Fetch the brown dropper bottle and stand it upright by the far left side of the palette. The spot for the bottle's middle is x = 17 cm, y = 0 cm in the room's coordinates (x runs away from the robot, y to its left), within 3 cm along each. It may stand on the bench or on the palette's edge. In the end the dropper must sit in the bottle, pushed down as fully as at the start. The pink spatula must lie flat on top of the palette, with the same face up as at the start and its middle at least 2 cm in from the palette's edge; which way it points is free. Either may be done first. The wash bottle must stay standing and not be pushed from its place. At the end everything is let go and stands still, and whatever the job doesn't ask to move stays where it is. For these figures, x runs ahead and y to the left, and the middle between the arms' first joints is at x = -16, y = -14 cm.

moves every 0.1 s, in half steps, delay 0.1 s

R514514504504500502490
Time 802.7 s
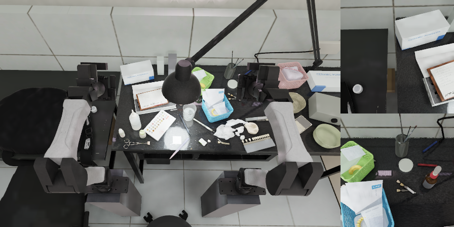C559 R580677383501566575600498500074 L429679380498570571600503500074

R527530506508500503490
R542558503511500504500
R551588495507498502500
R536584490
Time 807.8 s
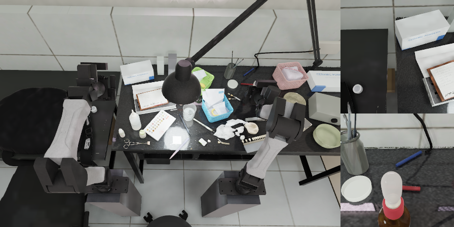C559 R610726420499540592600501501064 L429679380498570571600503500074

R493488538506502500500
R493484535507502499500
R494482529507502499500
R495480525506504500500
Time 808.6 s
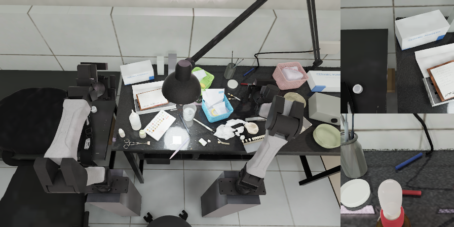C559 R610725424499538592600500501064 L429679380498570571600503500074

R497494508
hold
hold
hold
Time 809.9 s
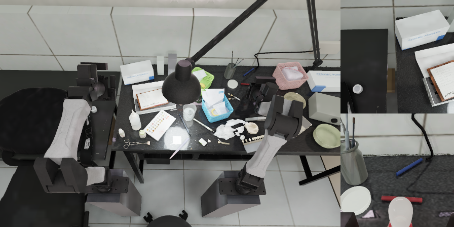C559 R609724425500538592600501500036 L429679380498570571600503500074

R500480500
R500460500
R499442498
R499428498
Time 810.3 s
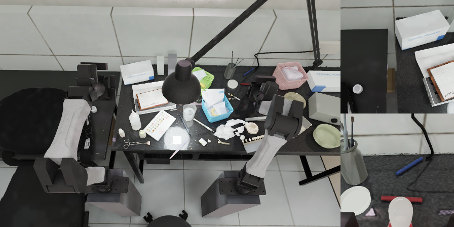C559 R609724424499542591600502500036 L429679380498570571600503500074

R500414503510500496490
R504416510514500495490
R505418514517500496490
R503426513517500496490
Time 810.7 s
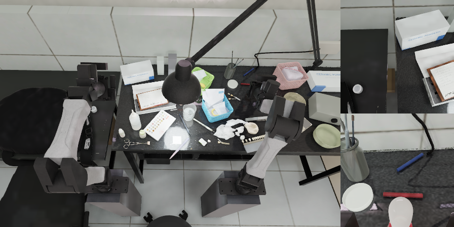C559 R609722423499544590600503500036 L429679380498570571600503500074

R504432510514500495490
R502434509514500495490
R502434509514500495490
R504440510514500495490
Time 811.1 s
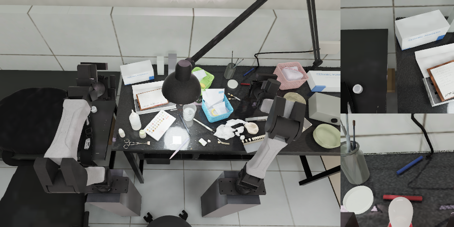C559 R609718424499542591600502500036 L429679380498570571600503500074

R502460509510500496490
R501484504
hold
R499504498
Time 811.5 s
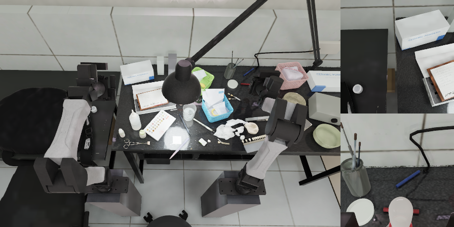C559 R609713425500538593600501500036 L429679380498570571600503500074

R499504498
R499504498
R499504498
R499504498
R499504498
R499504498
R499504498
R499504498
R487494482
R477484467
R462472448498502501490
R455466436498504501490
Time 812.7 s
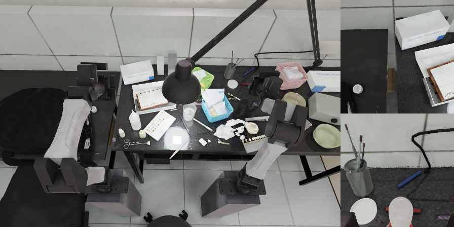C559 R606709422500537593600500500036 L429679380498570571600503500074

R463478445
R466484442496506501490
R465490435493508501490
R457488426491508502490
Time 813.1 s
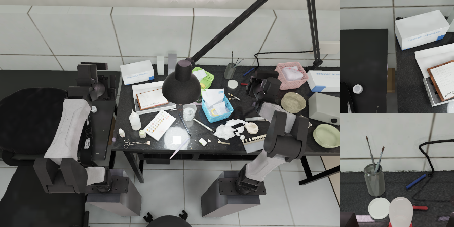C559 R599702413501536593600500498036 L429679380498570571600503500074

R469490450496506501490
R472490450497508503490
R468496443493510501490
R457498429491508502490
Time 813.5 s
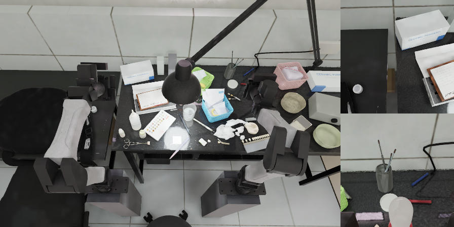C559 R592697405503536593600500497036 L429679380498570571600503500074

R471496448496508501490
R474494449496510501490
R468502443493512501490
R456504432490510501490
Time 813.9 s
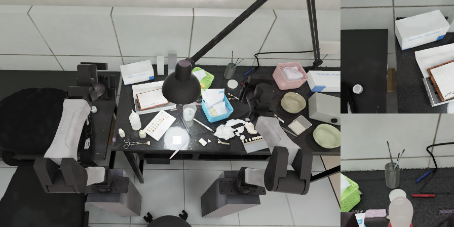C559 R585691396505535593600500495036 L429679380498570571600503500074

R472504450493510501490
R475504453496512501490
R468510445493514501490
R456512435492512499490
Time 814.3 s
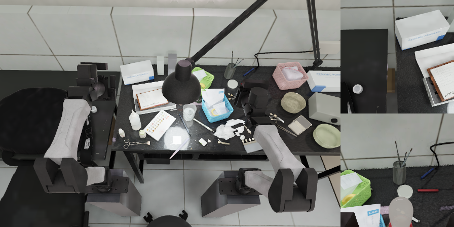C559 R576687388506535593600500494036 L429679380498570571600503500074

R475510453494514500490
R477510456494516500490
R472518450490518498490
R457514442493516498490
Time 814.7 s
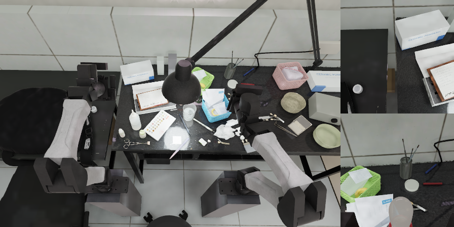C559 R568686379507537593600500492036 L429679380498570572600503500074

R476504460499518498490
R478500463500520500490
R472504458499522498490
R454496453500520500490
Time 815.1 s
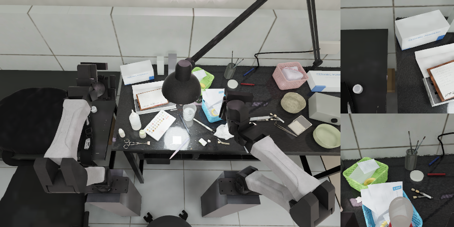C559 R559688370510539592600497491036 L429679380498570572600503500074

R471484472504520502490
R467482481508524503490
R459492475506524500490
R441500466503522500490
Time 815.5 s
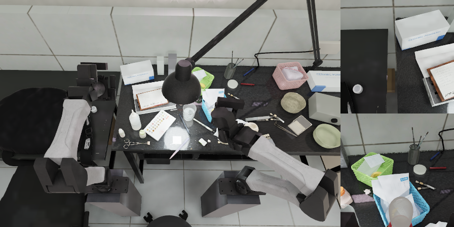C559 R551686363513539591599496487036 L429679380498570572600503500074

R459496480507522505490
R453492488511522509490
R444494485509522508490
R423500479509520508490
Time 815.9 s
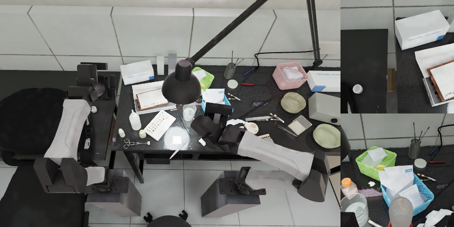C559 R543687357520540590598492482036 L429679380498570572600503500074

R437502489512518514490
R431504497514518517490
R428506497512516514490
R411512495511514509490
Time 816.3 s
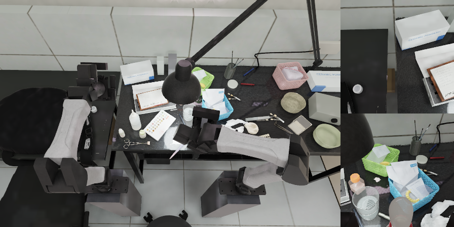C559 R532687354524538589597493476036 L429679380498570572600503500074

R431514497509512511490
R430518505509510511490
R426522509507508508490
R416530510505506503490
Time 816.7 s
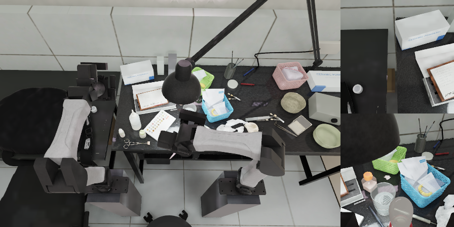C559 R520689353526537589596499472036 L429679380498570572600503500074

R437528507
R441534512
R436536518503500495490
R426546522502496493490
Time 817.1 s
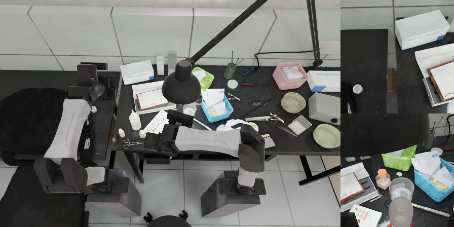C559 R508693354526537589596502471036 L429679380498570572600503500074

R448542516501496489490
R450542519500492484490
R443546526500486484490
R435554532498484483490
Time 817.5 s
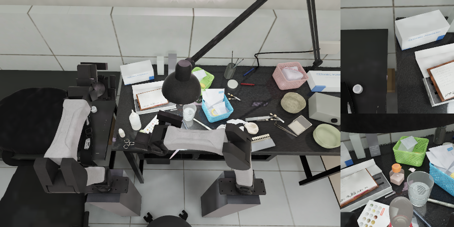C559 R496698357521537590596510474036 L429679380498570572600503500074

R466548525498486473490
R471552531498480470490
R460554540499474474490
R472566543495470464490
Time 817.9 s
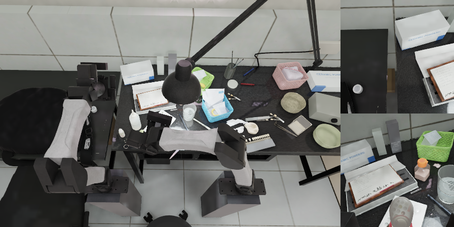C559 R481701361508534594597519485036 L429679380498570572600503500074

R491578548495464451490
R489582552495456451490
R495582549492448448490
R500580545492442446490
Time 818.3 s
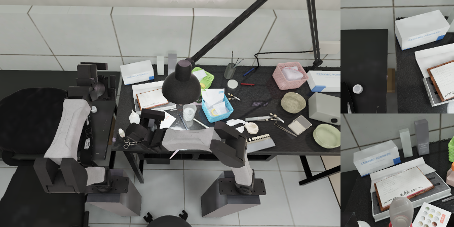C559 R473704369491530595598518503036 L429679380498570572600503500074

R497574542492440451490
R493568541494438457490
R488566537495438464490
R486568536496436469490
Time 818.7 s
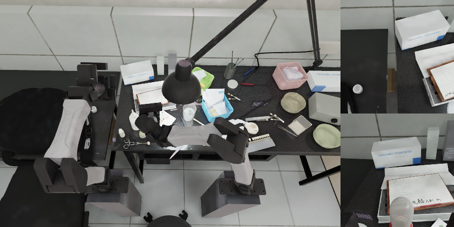C559 R469707377469531590595509529036 L429679380498570572600503500074

R487576530496438471490
R488584526495442473490
R496586511493456474490
R500594503493464477490
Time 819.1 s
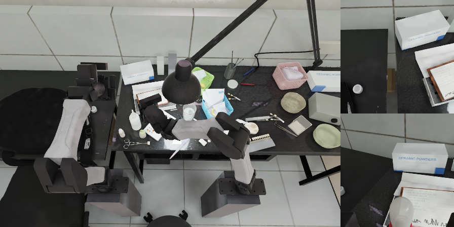C559 R466709382450531581585504552036 L429679380498570572600503500074

R501590502493472480490
R504590505494476481490
R512586508493480482490
R517582507493486482490
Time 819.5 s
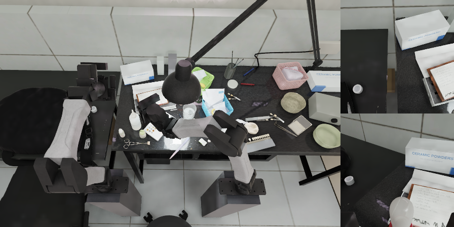C559 R463713382441532574579503561036 L429679380498570572600503500074

R517582504494490484490
R517582504494492484490
R518586503494492484490
R522582504493494482490
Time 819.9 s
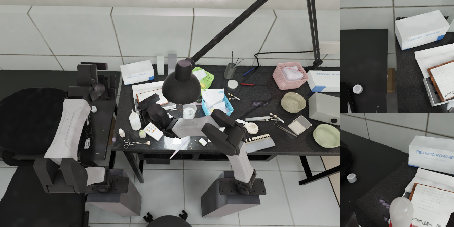C559 R463715383439531573577503564036 L429679380498570572600503500074

R524574503493496482490
R524568503492498485490
R524566503492498485490
R524566503492498485490
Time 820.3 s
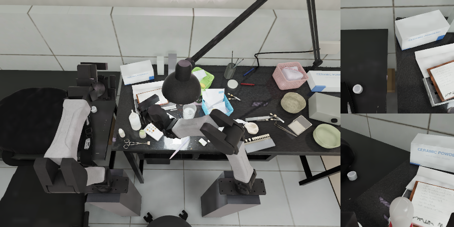C559 R463716383438532572576502565036 L429679380498570572600503500074

R524566503492498485490
R521558503494498487490
R514536501498500491490
R503510500
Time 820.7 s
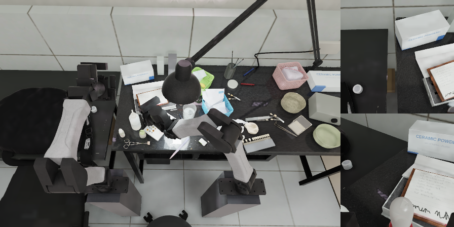C559 R466724383440537571576500565036 L429679380498570572600503500074

hold
hold
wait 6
R499502498499500498515
R500502500499500498515
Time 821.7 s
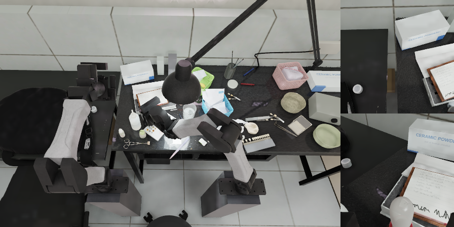C559 R466724383440537571576500565036 L429679380498570572600503500074

R500502500500500500515
hold
hold
hold
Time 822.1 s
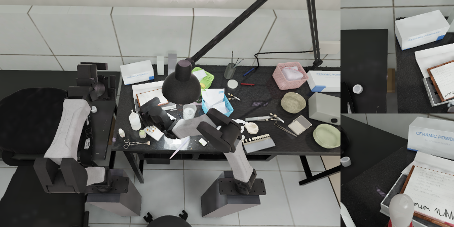C559 R466725383440538570576499565050 L429679380498570572600503500074

R500496500
hold
R508490491
R515486481500498500500
R529476467
R536454456
R539438442505500509500 L509506489500504500466
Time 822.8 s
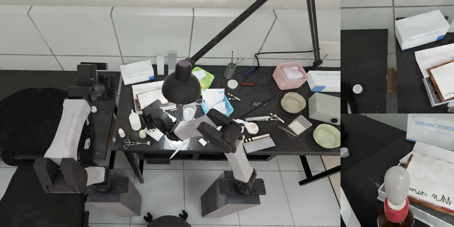C559 R472728379441542569576498565050 L429679380498570572600503500074

R539438432508500512500 L519512476500506497466
R532448440506502510500 L520516472500508497481
R537458442506506510500 L530526461499510498500
R542464442509510513500 L538536456499514498500
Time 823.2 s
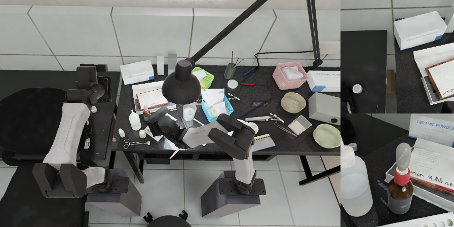C559 R478725368440540569574497567050 L431678377499568573600503499042

R550468435509512513500 L543542449496516498500
R533470458505510512500 L529534464496510498500
R538464464505510512500 L534536460497512500500
R547456462505512514500 L543544449497514500500
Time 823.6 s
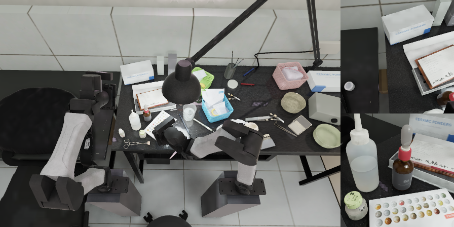C559 R485725359441538571576496565050 L436681371505567574600503491040

R557454447505512512500 L550550435496518498500
R560444450502510511500 L550550435499516498500
R564438458501512510500 L550550435497514500500
R568434465499512511500 L550554435497514500500
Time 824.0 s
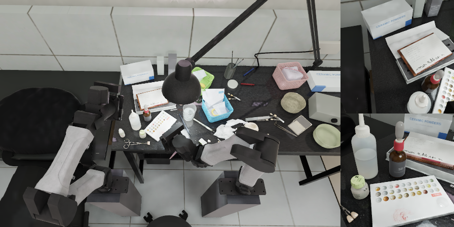C559 R496721350443538573577495563050 L446686361515566574598502478040

R564430470499510511500 L545554436497512500500
R564432473498508510500 L544558435496510501500
R563430474497508508500 L544556438496510501500
R538446483499506511500 L524544461
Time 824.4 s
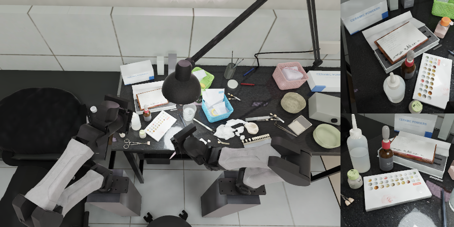C559 R508713345446541574579494561050 L456692350525565572594502466040

R538446486496506511500 L521546460496502501500
R552450484494504505500 L529550454497504503500
R559432483494504508500 L542558442498510501500
R527430492499502517500 L524544463
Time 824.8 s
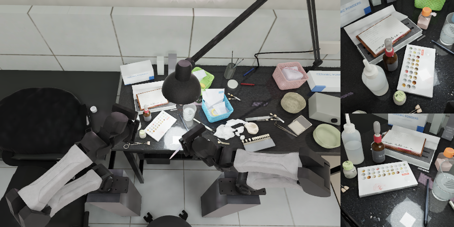C559 R519709341449546573579492561050 L463697342531564570590502457040

R523426496498504515500 L521544466498498501500
R534424494494502511500 L527546461498500501500
R549412492493504514500 L539556447498506501500
R524418497499502520500 L521546466
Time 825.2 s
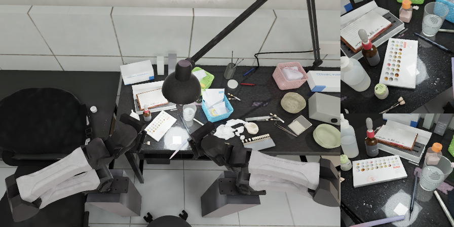C559 R527703340452551572580492559050 L470701334537564568587502450040

R523418496497500518500 L521546469498498501500
R539428490494500508500 L528550462500502503500
R552418489494500508500 L539558450500508503500
R527424495499498514500 L519550467500502506500
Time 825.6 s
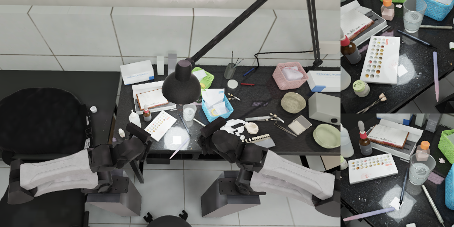C559 R535695338454555570581495558050 L477705327544562566583500444040

R529424493501496513500 L518550469500500506500
R538434488497496505500 L524550466501502504500
R543430489497496505500 L530554461501506504500
R530430492501496510500 L518552469500502506500
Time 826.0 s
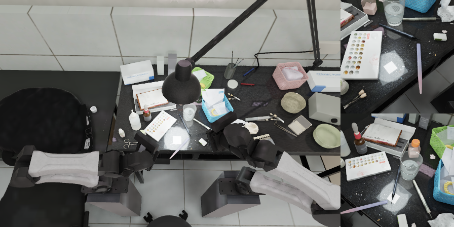C559 R543688337456558568583497556050 L484710321547562563580501440040

R525440492502494509500 L510544475501502504500
R521450490501492507500 L507540481
R519454491502492506500 L504538483502502506500
R513456491504492507500 L499538487501500507500
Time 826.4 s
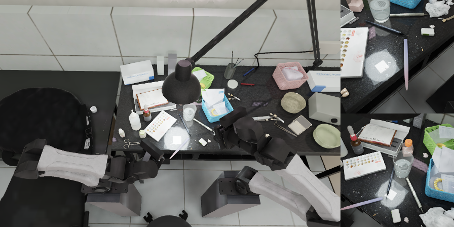C559 R548683337456560567583499556050 L488713317549561562578500437040

R511460491505492506500 L496534490501500507500
R511462491505494506500 L496534490501500507500
R512462492505496506500 L496534490501502507500
R512462492505496506500 L495534488501502507500
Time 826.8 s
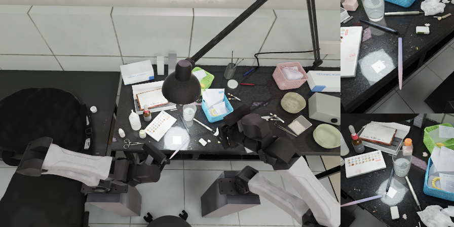C559 R550680336455561565582499557050 L490715315551560561577500436040

R510462494505496506500 L492534491501502507500
R505466493508496506500 L489530494501500507500
R500472494508496506500 L486528499502500509500
R500476494507498505500 L484526500502498509500
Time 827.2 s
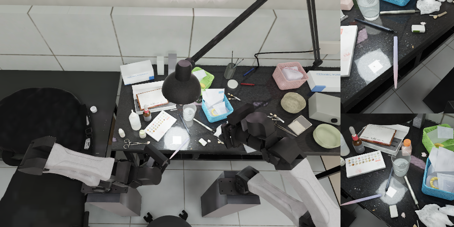C559 R551679336455561565582500557050 L491716314551560561576500435040

R502476496505498506500 L484526500502498509500
R502476496505498506500 L484524500501500507500
R500480497507498505500 L486524499501500507500
R500488497 L489520499500500506500
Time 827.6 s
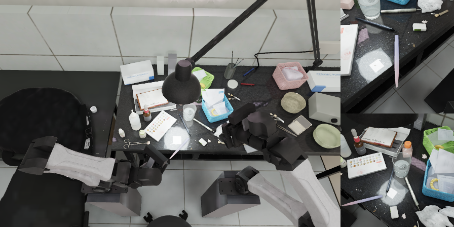C559 R551676336453559566581500558050 L490717314550561561576502436040

R502494499 L494512500
L497504500
hold
hold
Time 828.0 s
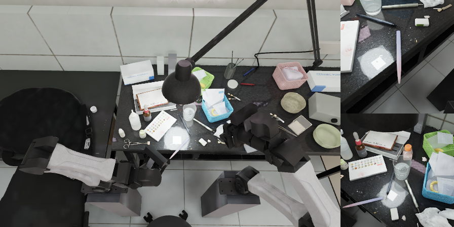C559 R551676335453558566581500558050 L489719314549562561576503436040

hold
L513502515
L526502530
L538506549
L543508558501504507500
L535504544501508510500
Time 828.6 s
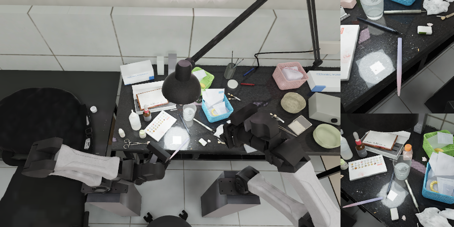C559 R551676335453558566581500558050 L494720321548561563579501439040

L545496543501510507500
L566484551502510499500
L577480561502508496500
L574488563502510499500
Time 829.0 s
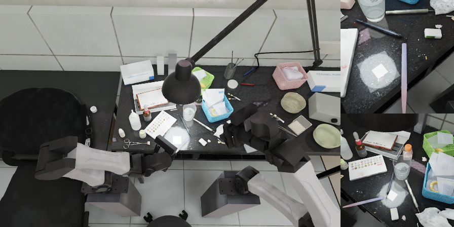C559 R551676335453558566581500558050 L500723329546562563579503439040

L568492560500510500500
L563492554502510499500
L550486536502510499500
L545488530503508497500
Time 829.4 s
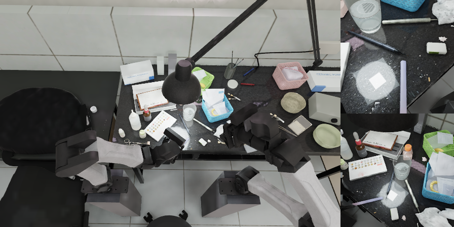C559 R551676335453558566581500558050 L507726336546564561578503438040

L543490531502506496500
L542492535502504496500
L537490534
L536486529505504496500
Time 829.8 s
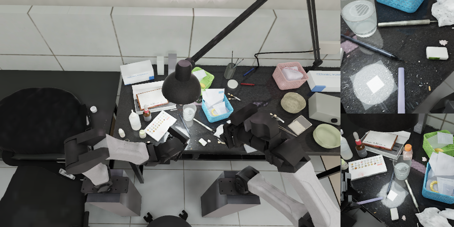C559 R551676335453558566581500558050 L510728339547564561578503437040

L532488525505504496500
L528490523503504497500
L525496523
L525500523
